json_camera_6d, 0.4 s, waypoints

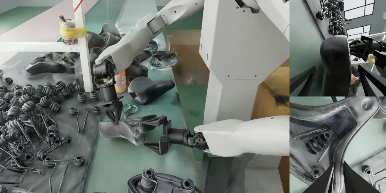R -113 99 983, 23 96 16, -33 23 -92, 18. L 6 141 940, -95 -4 31, -4 -96 -27, 89. Camera 682, 0 -87 -49
{"right": {"position": [-0.113, 0.099, 0.983], "rotation": [0.917, -0.159, -0.366, -0.327, 0.229, -0.917], "gripper": 0.018}, "left": {"position": [0.006, 0.141, 0.940], "rotation": [-0.309, 0.267, -0.913, -0.043, -0.963, -0.267], "gripper": 0.089}}

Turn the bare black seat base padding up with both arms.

{"right": {"position": [-0.111, 0.103, 1.004], "rotation": [0.911, -0.158, -0.380, -0.331, 0.265, -0.905], "gripper": 0.000}, "left": {"position": [-0.008, 0.140, 0.945], "rotation": [-0.309, 0.269, -0.912, -0.043, -0.962, -0.269], "gripper": 0.090}}
